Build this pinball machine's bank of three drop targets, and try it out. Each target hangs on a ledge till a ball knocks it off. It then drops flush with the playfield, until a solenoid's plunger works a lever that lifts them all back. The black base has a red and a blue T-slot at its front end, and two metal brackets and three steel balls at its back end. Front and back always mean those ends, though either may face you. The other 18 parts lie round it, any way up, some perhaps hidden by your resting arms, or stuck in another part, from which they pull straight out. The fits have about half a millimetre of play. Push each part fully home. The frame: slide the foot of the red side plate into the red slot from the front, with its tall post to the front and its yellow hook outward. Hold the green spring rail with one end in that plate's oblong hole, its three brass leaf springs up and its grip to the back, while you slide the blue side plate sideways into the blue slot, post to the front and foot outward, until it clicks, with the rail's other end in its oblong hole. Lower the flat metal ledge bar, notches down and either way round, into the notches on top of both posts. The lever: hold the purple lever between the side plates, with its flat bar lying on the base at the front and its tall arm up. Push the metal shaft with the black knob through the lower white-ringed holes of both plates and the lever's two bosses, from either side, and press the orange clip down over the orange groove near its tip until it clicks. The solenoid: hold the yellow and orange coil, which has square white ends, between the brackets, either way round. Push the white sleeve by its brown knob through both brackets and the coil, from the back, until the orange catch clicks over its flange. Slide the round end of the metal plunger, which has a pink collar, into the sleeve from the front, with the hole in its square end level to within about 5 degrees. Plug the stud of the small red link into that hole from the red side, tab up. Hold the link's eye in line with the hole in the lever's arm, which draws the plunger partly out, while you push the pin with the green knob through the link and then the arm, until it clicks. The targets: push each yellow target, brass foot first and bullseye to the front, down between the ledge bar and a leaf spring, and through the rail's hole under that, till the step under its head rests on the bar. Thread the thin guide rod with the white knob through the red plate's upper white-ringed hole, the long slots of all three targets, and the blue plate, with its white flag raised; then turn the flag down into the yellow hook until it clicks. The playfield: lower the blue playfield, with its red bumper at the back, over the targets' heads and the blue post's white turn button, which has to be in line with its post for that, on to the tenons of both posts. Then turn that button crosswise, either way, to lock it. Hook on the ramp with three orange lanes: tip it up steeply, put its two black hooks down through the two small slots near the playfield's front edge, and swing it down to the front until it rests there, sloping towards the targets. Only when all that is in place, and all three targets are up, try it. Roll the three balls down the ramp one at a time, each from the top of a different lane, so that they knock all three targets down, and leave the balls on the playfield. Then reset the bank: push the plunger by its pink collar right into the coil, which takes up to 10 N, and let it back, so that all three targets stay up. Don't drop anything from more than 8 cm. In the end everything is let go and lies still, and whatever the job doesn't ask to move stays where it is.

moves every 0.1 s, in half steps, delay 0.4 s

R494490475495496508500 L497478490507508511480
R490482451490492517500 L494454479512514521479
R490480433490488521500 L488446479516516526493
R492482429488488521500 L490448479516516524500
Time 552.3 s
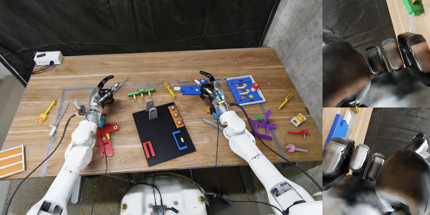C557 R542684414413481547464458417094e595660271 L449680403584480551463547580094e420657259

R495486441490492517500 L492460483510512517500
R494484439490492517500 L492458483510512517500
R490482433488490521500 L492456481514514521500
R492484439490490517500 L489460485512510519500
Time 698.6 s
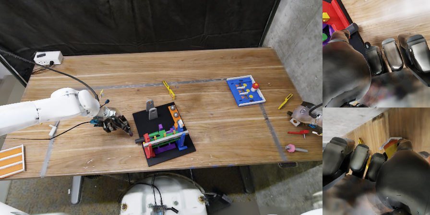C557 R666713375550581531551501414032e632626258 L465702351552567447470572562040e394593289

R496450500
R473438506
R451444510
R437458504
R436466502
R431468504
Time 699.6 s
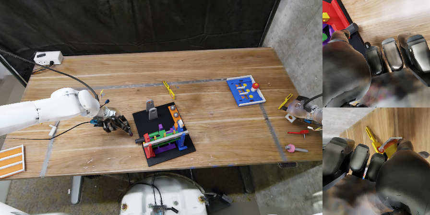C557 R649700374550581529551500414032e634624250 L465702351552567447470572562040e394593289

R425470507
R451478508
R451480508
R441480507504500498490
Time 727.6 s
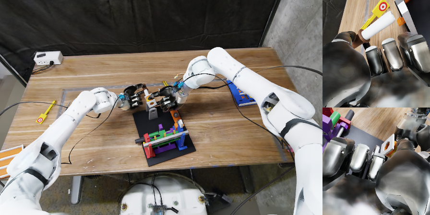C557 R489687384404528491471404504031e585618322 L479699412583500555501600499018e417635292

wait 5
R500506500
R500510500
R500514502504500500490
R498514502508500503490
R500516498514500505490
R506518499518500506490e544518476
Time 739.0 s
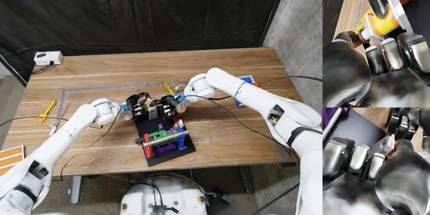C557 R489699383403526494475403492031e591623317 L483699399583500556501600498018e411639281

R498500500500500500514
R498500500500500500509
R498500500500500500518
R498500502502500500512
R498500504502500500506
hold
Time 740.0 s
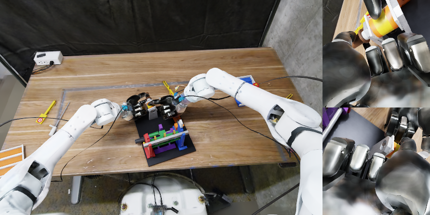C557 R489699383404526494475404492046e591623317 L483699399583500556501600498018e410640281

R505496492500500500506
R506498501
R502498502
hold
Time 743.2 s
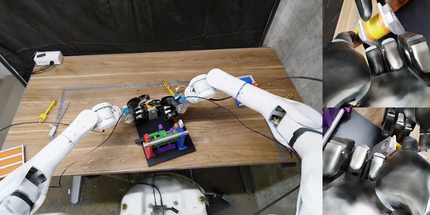C557 R489698382404526494475404492057e592623317 L484699396581500558501600499018e409641277

L509502491
L511504489
L513506489
L513506487
L500500500500500500490
hold
L502500500
L502502502
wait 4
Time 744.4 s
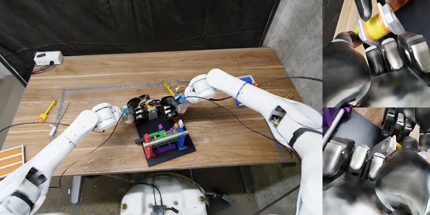C557 R489698382404526494475404492057e592623317 L484699396581500558501600499018e409641277

L504500502500500500514
L504500502500500500509
L504500502500500500517
L502502500500500500511
L500502500500500500506
hold
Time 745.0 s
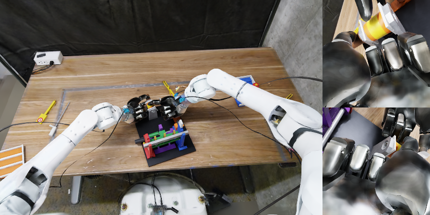C557 R489698382404526494475404492057e592623317 L485699396581500558501600499023e409641277

hold
hold
L499498494500500500511
L499498488500500500511
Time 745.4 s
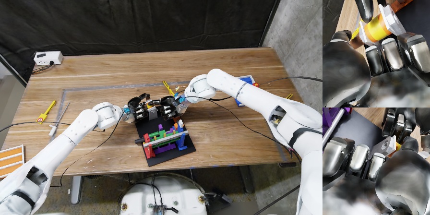C557 R489698382404526494475404492057e592623317 L485699396581500558501600499033e409641277

L497498488500500500506
L495500493
L496498500
hold
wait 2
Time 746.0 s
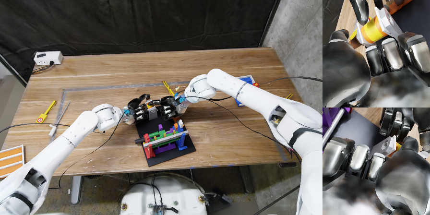C557 R489698382404526494475404492057e592623317 L485699394582500558501600499043e409641276

hold
hold
R518496502 L474502481
R534492503 L451502463
R544490504 L442506454
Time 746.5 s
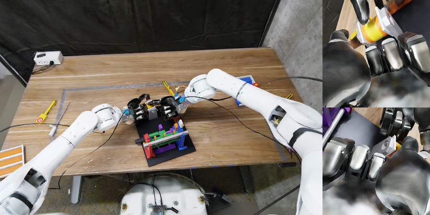C557 R489698382404526494475404492057e593623316 L485698394581500558501600499043e407641275

R556486501502496496500 L466506473
R569484496507492493500 L489502491
R570484498507494491500 L504498498
R569484490509490489473
R570482484511486487473
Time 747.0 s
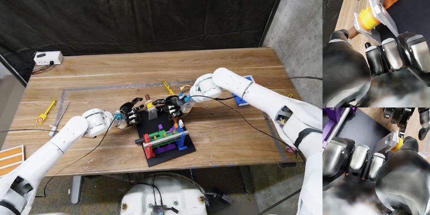C557 R499696381404527492474404491057e599621315 L475699388581500558501600499043e402639270

R572482483511486487491
R545488492507492493500
R545490490507492491500
R558488483509486487500
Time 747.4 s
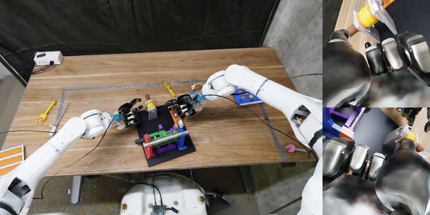C557 R511694379407534487468407484031e606617312 L475699388581500558501600499043e402639269

R574486483511486485500
R545490490507492491500
R545492486507492491500
R558492481509486489500
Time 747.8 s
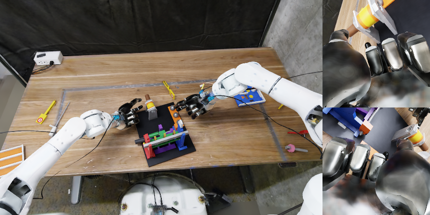C557 R523691376411543482463411474031e613612308 L476699388581500558501600499043e402639269

R576492481511486485500
R547494488507492491500
R545494486507492491500
R558494481509488487500
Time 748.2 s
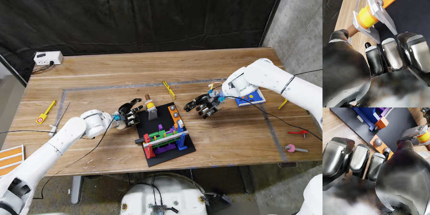C557 R532689373415549478460415467031e618608305 L476699388581500558501600499043e402639269

R574492481511486485500
R545494486507492491500
R545496486507492491500
R558496481509486489500
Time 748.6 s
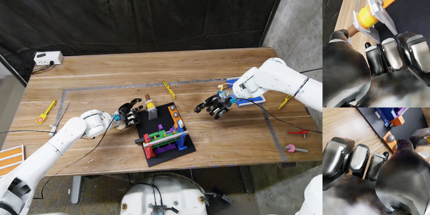C557 R543688371421557475456421458031e623604299 L476699388581500558501600499043e402639269

R576496481511486485500
R547498486507492491500
R546498484505492490500
R558498481509488489500
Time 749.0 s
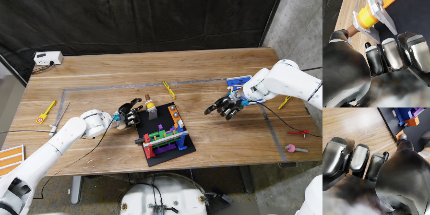C557 R555686367429565472454428448031e629600292 L476699388581500558501600499043e402639269

R574498481511486485500
R546500484505492490500
R541504488499492488500
R529502489505494494500
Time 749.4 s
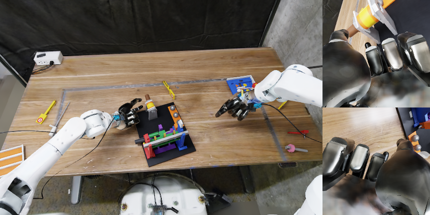C557 R564686365436571471453434441031e632597286 L476699388581500558501600499043e402639269

R543500486511494495500e508560432
R561504475515488493500e511562407
R561512467511488493500e510556413
R584512458511486487500e514544397
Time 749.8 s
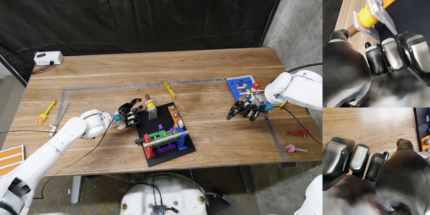C557 R573685363444577469452439437031e634596280 L476699388581500558501600499043e402639269

R605510453514482481500e515546383
R621510447516478477500e514558369
R611510450512484481500e513554385
R628514444512486479500e511556377
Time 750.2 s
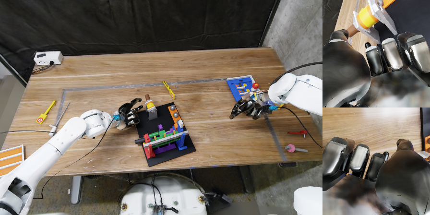C557 R577685363447580471454444431031e635603273 L476699388581500558501600499043e402639269

R638518442512486475500e510552374
R636522442510486477500e505546382
R582522457503496488500
R555520471503496492500
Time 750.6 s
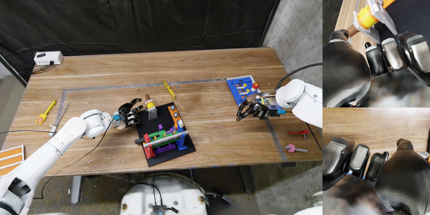C557 R589685359458587473459456420031e636610260 L476699388581500558501600499043e402639269

R560514477509488489500
R575516475509488487500
R548514480505496494500
R546514482505494494500e493514463
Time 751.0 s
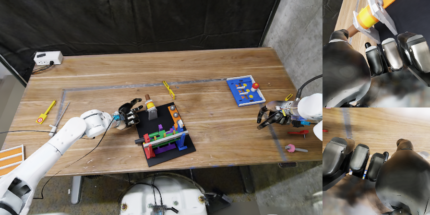C557 R605688353470592476461465415031e637616246 L476699388581500558501600499043e402639269

R560514481509488489500
R574518477511490487500
R548512482505496492500
R548514480505494492500
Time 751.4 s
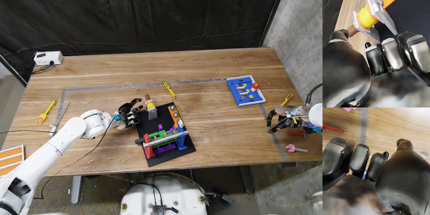C557 R614690350477595478466471411031e636617238 L476699388581500558501600499043e402639269

R560514481509488489500
R577522473509490487500
R548516480505494492500
R548516480505494492500
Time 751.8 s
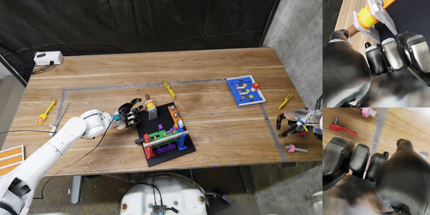C557 R625692347485597483471479407031e635619232 L476699388581500558501600499043e402639269

R560516481509488489500
R577522473509490487500
R548516478505496492500
R546516480505494492500
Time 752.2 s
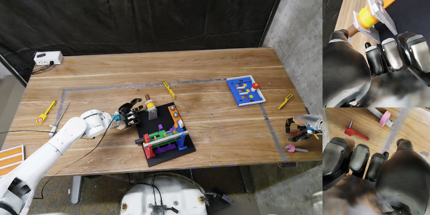C557 R635694344494599488477487403031e634618227 L476699388581500558501600499043e402639269

R550516484507490491500
R558520479505492490500
R546516482505494492500
R529510487503498494500
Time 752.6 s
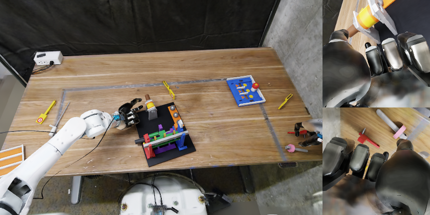C557 R645697341502600494484495401031e634618223 L476699388581500558501600499043e402639269

R519514490
R515520493502498498500
R513524493
R509520495
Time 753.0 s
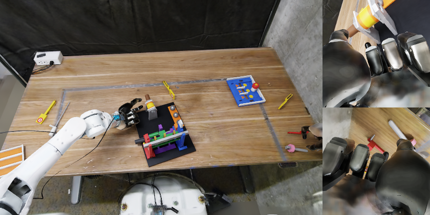C557 R654700339508600498489499401031e634617223 L476699388581500558501600499043e402639269

R506516499
R506516499500498498500
R506516497
R506516497
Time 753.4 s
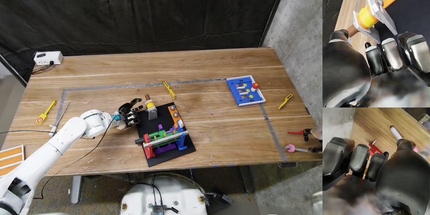C557 R657704338508600499489500401031e634617223 L476699388581500558501600499043e402639269

R504510498
R502504498
hold
hold
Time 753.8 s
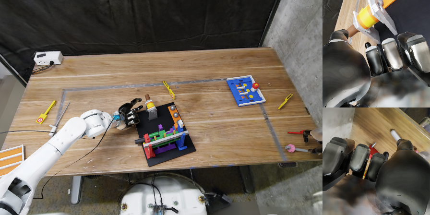C557 R658706337509600499490500400031e634618223 L476699388581500558501600499043e402639269

hold
R504520498504506498500
R504536498508510499500
R499536492506508501500
R499530494
R500524500
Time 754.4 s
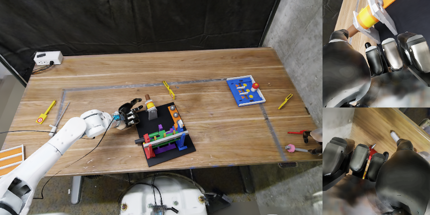C557 R659707338510599501489502401031e633619223 L476699388581500558501600499043e402639269

R502522498
R502518500
R502516500
R502516500
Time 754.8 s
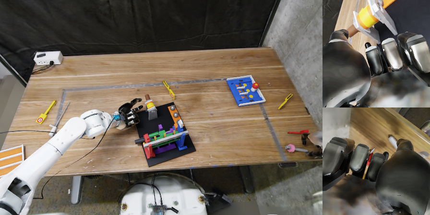C557 R659713337510599503486505401031e632621222 L476699388581500558501600499043e402639269

R498512502500502500488
R496510504500502500488
R494508503500500500487
R496508500500500500492
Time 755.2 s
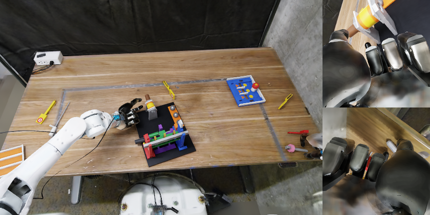C557 R659716337510599503486505401031e632623223 L476699388581500558501600499043e402639269

R498504500500500500488
R500502500500500500491
R500502498500502500493
R500502498500502500493
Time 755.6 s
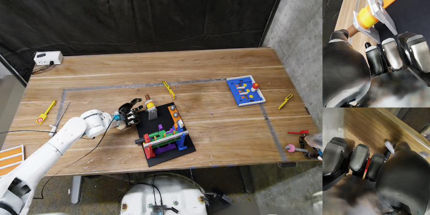C557 R658717338510599503485505401011e632623224 L476699388581500558501600499043e402639269

R498502498500500502493
hold
hold
hold
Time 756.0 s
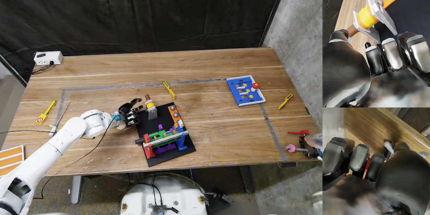C557 R658717338510599504485505401009e632623224 L476699388581500558501600499043e402639269

hold
R498476500 L500474496510504501509
R496450502 L503448494520510502509
R473442512505502507494 L499438492524510502505
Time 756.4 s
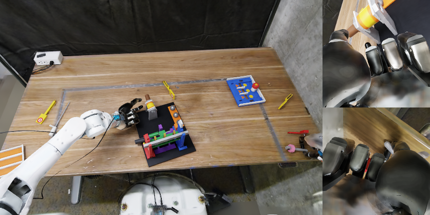C557 R658717338509599504485505401009e632623223 L476699388581500558501600499043e401638269

R449454513507502513494 L497438492524510502500
R441466511507502515494 L499444492522510504500
R440466515507504515494 L499448494522508504500
R438468514509504515494 L501448492522510502500
R434468516509502515494 L499448490522510502500
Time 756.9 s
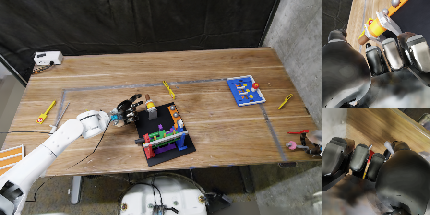C557 R652709338505600504484505401009e631622220 L477687387586492551501599515051e398636266

R459480510505502511494 L496468496514506501500
R459480510505502511494 L498468496514506501500
R447474513507504515494 L499460494520508502500
R430470516506504517494 L497452494522508502500
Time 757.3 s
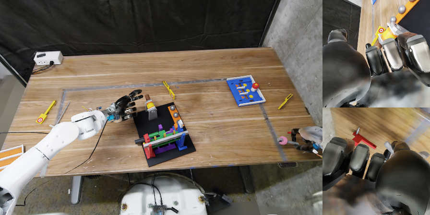C557 R638703341493599509482508402009e629624217 L477675385590486542500595532051e394633263

R455480510505502511494 L496472496512504503500
R455480510505502511494 L498472496514506503500
R445476513507504515494 L501462494520508502500
R430470516506502517494 L498456496522508502500
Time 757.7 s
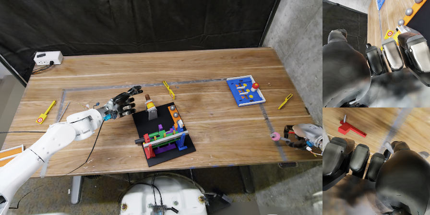C557 R629699343485598512479509403009e627625215 L478668384592482535501590543051e393631261

R455480510505502511494 L498474496512506501500
R457480512505502511494 L498474496514506501500
R445476513507504515494 L498466496520508502500
R430470516506502517494 L496462496522508502500
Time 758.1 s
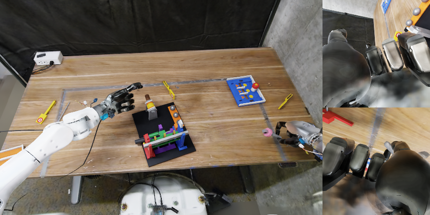C557 R618695345477596515476510403009e625628213 L478660383594479528503584554051e391629260

R453480510505502511494 L494480497512504503500
R455478512505502511494 L496482498512506503500
R445474513507504515494 L498474496520508502500
R430470516508502517494 L496466500522508502500
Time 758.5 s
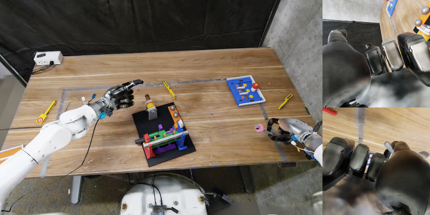C557 R607691347468593519474511404009e623631212 L479653382595477519506576564051e391629259

R453480510505502511494 L498482498512506501500
R455480510505502511494 L498484500514506501500
R445474513505502514494 L500478496520508502500
R428470515506502517494 L500476498522508502500
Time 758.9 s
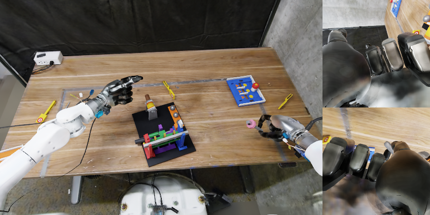C557 R597687349461589523471512405009e621633211 L479648381597477511508569572051e391628259

R453478512505502511494e482524502 L498486500514506501500
R453478510505502513494 L498488500514506501500
R446472515507504515494 L500484496518508502500
R430468516508502517494 L500482496520508502500
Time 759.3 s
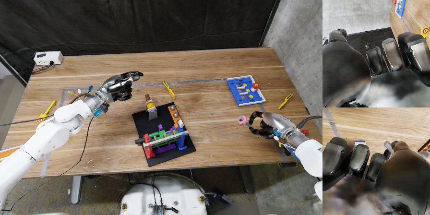C557 R585683351453584526469512406009e618637212 L479643380597477502512558581051e392630261

R453478512505502513494 L500490500514504501500
R453478510505502513494 L500492500514506501500e513516507
R445474513507504515494 L500490496518508502500
R428468515506502517494 L496484500522508500500
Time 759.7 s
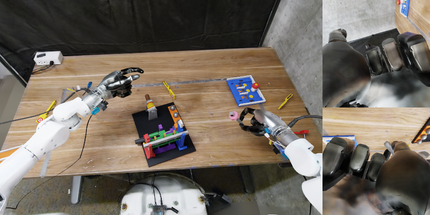C557 R576679353446579529467512406009e615641212 L480640379598479494516549586051e393631262

R453478512505502511494 L496492500514504501500
R455476512505502511494 L498494502514504501500
R445474513507504515494 L500494496520508502500
R430468516508502517494 L500492498522510502500
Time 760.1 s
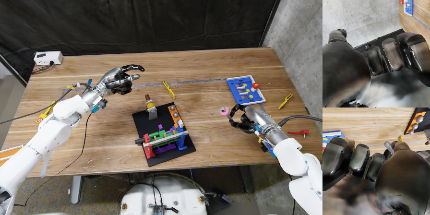C557 R565675355440573532464511407009e611645213 L480637378597481485521538590051e396634264

R453478510505502513494 L500496502512506501500
R455476510505502511494 L500498504512504501500
R445472513505504514494 L500498496520508502500
R428468513506502517494 L500498496522510502500
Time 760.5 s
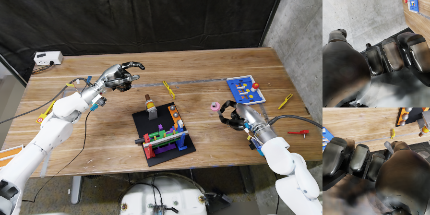C557 R554671358434566536461511408009e607650216 L481636377596485478526526593051e399636268

R453476512505502511494 L500500502514504501500
R453476512505502513494 L500500504514504501500
R444472515507504515494 L502502496518508502500
R430468514508502517494 L502500498520508502500
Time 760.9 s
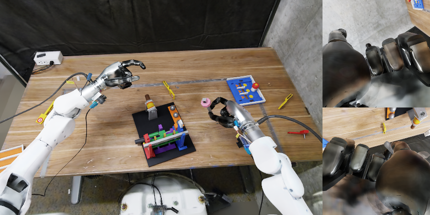C557 R544667359429559539459510409009e603654218 L481635376595489470531515594051e403638273

R453476510505500513494 L500500502514506501500
R453478510503502512494 L500500502514506501500
R444474515505504514494 L502502498520508502500
R428468513506502519494e463522527 L502500498522508502500
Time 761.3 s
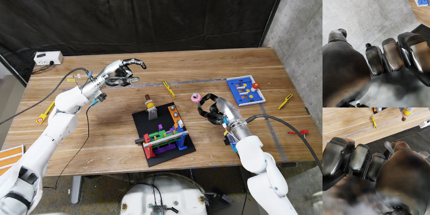C557 R533662362425551542456510411009e597658221 L482635375593494464536503593051e409639278

R455478510505502513494e478514518 L502500504512504501500
R455480510505502511494 L512500499508502501500
R445474513505504513494 L523502488508502501500
R432470514506502517494 L530504485508504501500
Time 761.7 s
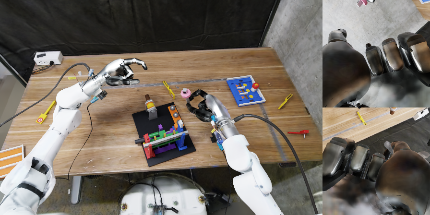C557 R522658364421542545454508412009e590662225 L482635374591500458542492590051e415640284

R455478510505500513494 L521502490
R465482509503500508494 L511504495
R467480509503502508494
R463480509503502510494
